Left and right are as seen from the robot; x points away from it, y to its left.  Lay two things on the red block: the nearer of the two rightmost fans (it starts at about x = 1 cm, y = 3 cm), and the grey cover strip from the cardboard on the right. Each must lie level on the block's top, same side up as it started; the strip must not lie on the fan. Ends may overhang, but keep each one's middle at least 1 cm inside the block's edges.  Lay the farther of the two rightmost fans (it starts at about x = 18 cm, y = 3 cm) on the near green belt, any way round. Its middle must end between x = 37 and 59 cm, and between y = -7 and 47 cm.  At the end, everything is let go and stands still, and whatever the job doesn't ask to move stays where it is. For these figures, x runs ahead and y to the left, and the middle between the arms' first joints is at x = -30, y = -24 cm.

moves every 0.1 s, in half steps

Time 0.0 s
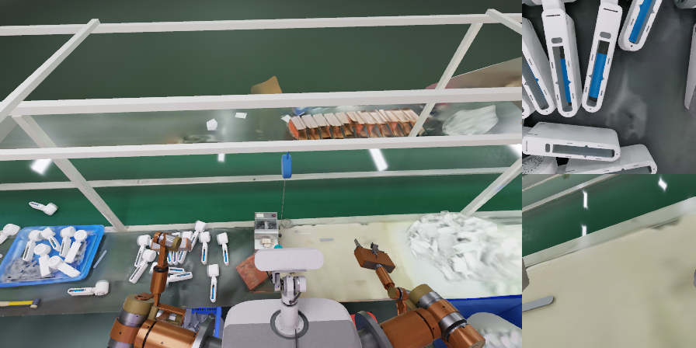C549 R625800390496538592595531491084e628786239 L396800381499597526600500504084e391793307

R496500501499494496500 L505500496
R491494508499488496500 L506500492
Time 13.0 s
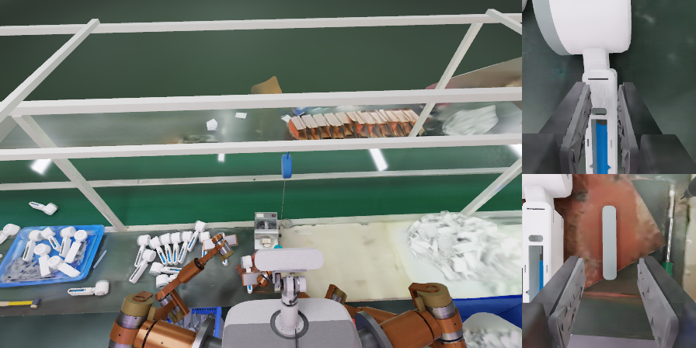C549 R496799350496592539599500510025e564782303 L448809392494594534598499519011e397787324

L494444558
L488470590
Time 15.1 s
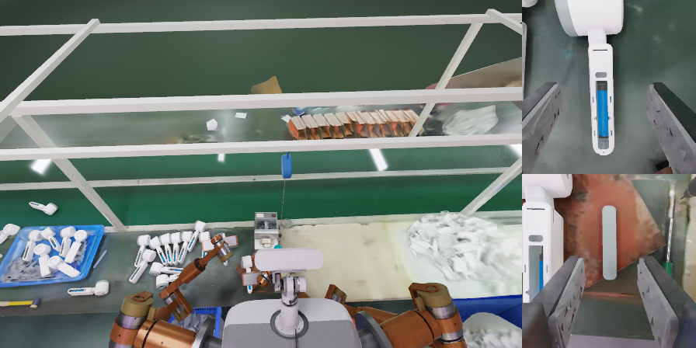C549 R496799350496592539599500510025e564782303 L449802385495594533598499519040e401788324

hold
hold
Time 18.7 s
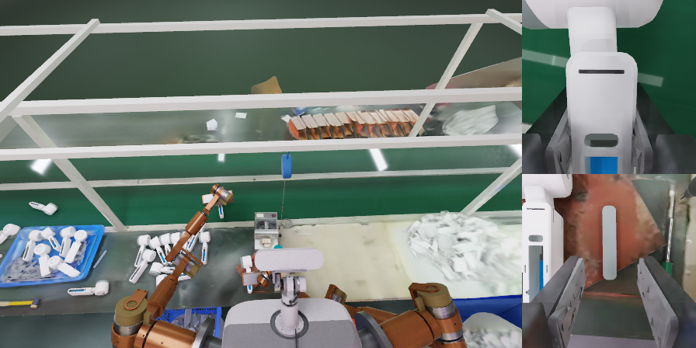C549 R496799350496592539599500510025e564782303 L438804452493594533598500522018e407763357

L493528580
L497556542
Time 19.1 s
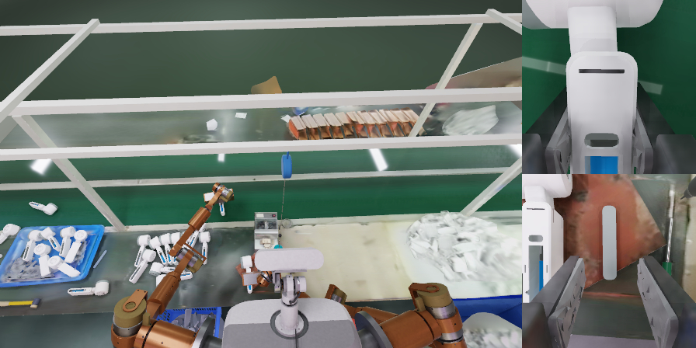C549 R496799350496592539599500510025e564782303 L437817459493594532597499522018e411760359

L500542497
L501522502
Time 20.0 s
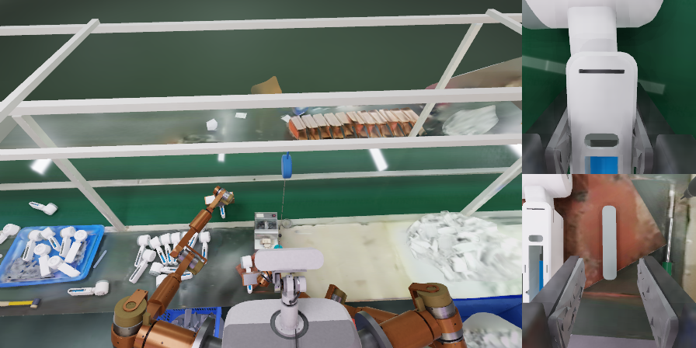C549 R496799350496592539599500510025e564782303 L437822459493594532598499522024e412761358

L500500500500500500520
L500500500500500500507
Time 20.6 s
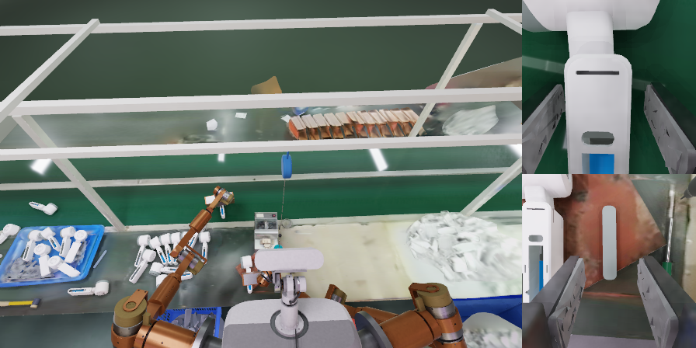C549 R496799350496592539599500510025e564782303 L438821459493594532598499522038e412761358

L502466496
L500434494
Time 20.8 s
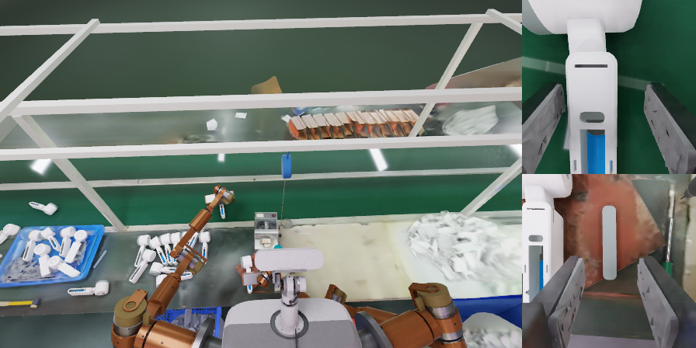C549 R496799350496592539599500510025e564782303 L438817459493594533598500521038e411761359

L500406494
L502424496
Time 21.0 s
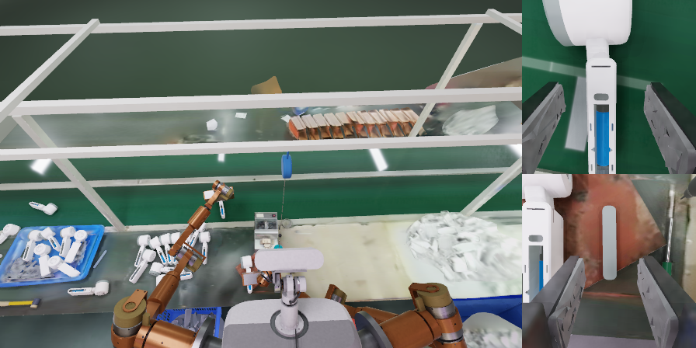C549 R496799350496592539599500510025e564782303 L438807458493594533598500521038e410759360

L502452496
L500478497
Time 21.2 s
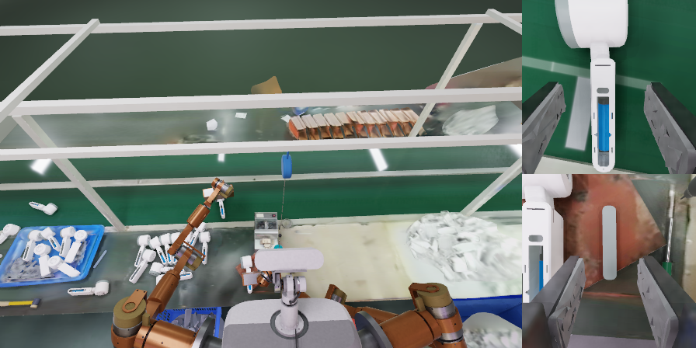C549 R496799350496592539599500510025e564782303 L438803458493594533598500521038e410758361

L500496500
hold
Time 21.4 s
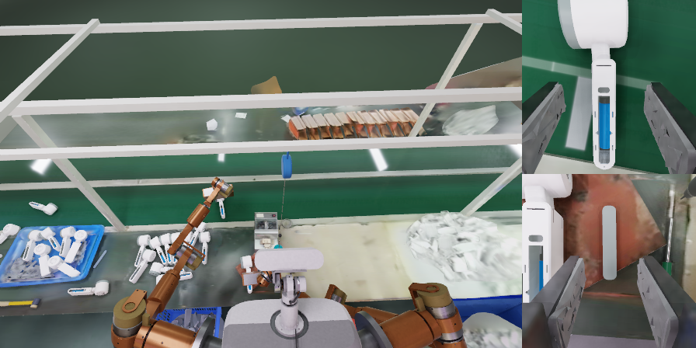C549 R496799350496592539599500510025e564782303 L438802458493594533598500521038e410758361

hold
hold
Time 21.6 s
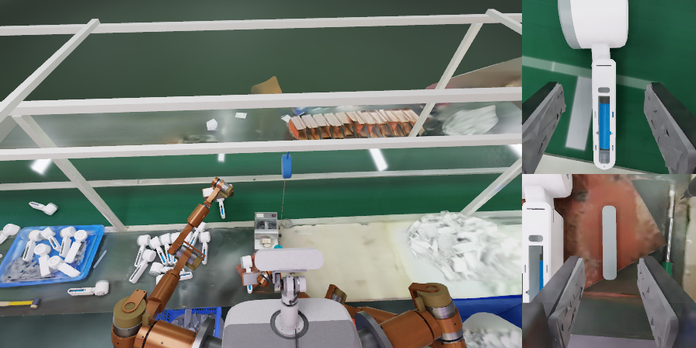C549 R496799350496592539599500510025e564782303 L438802458493594533598500521038e410758361

hold
hold
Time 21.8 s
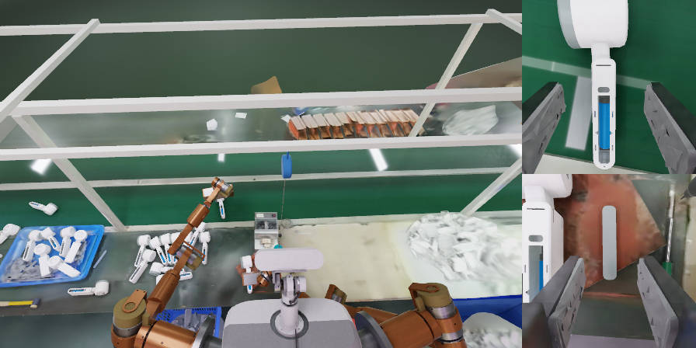C549 R496799350496592539599500510025e564782303 L438802458493594533598500521038e410758361

hold
hold
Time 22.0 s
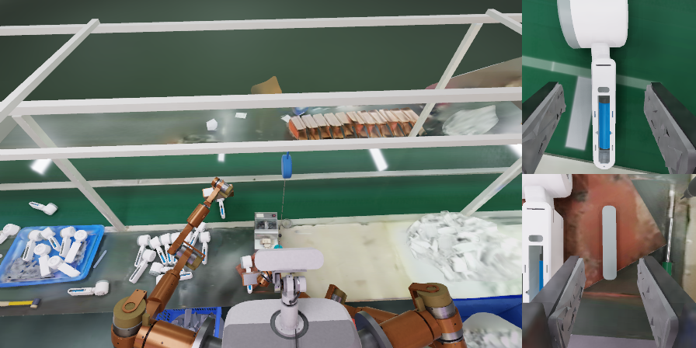C549 R496799350496592539599500510025e564782303 L438802458493594533598500521038e410758361

hold
hold
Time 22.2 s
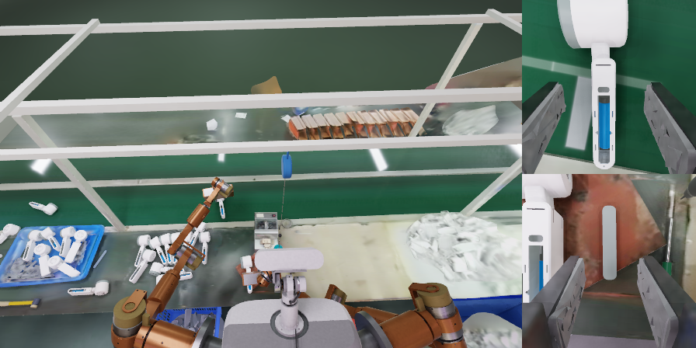C549 R496799350496592539599500510025e564782303 L438802458493594533598500521038e410758361

hold
hold
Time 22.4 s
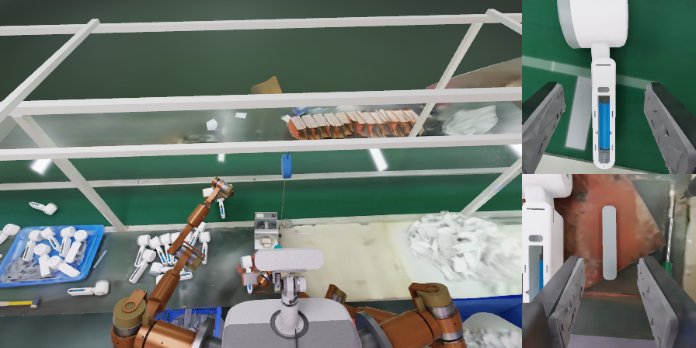C549 R496799350496592539599500510025e564782303 L438802458493594533598500521038e410758361

done
